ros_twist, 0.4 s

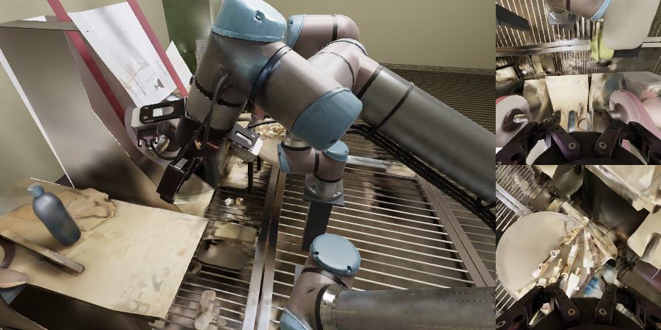R 252 -700 141, 0 0 -100, 66 -75 0, 75. L 327 314 446, 47 1 -88, 2 100 2, 87. Camera 112 627 768, 20 -76 -62, -97 -24 -1

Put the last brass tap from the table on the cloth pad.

right_twist: {linear: {x: -0.054, y: 0.015, z: 0.059}, angular: {x: 0.00, y: 0.00, z: 0.00}}
right_gripper: {position: 0.088}
left_twist: {linear: {x: 0.000, y: 0.000, z: 0.000}, angular: {x: 0.00, y: 0.00, z: 0.00}}
left_gripper: {position: 0.088}
